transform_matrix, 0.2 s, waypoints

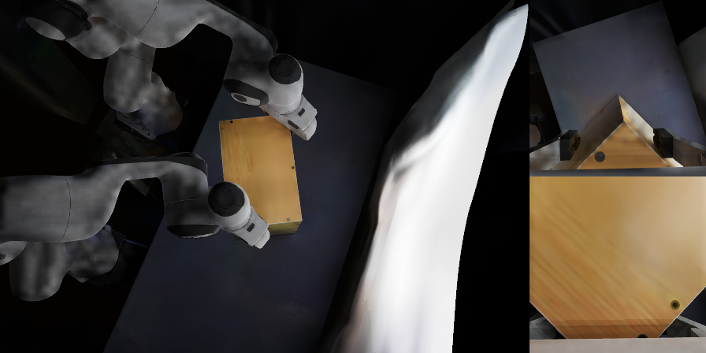R 400 -24 242, -1 0 -100, 95 -32 -1, 78. L 415 277 252, 0 0 -100, 95 -30 0, 78. Camera 532 -144 1301, -9 24 -97, 94 35 0
right matrix: 0.318 0.948 -0.007 0.400 0.948 -0.318 -0.004 -0.024 -0.006 -0.006 -1.000 0.242; gripper: 0.078
left matrix: 0.303 0.953 0.003 0.415 0.953 -0.303 0.003 0.277 0.004 0.002 -1.000 0.252; gripper: 0.078

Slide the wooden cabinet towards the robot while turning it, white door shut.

right matrix: 0.273 0.962 -0.001 0.402 0.962 -0.273 0.010 -0.021 0.009 -0.004 -1.000 0.243
left matrix: 0.267 0.964 -0.001 0.402 0.964 -0.267 0.015 0.266 0.014 -0.005 -1.000 0.253
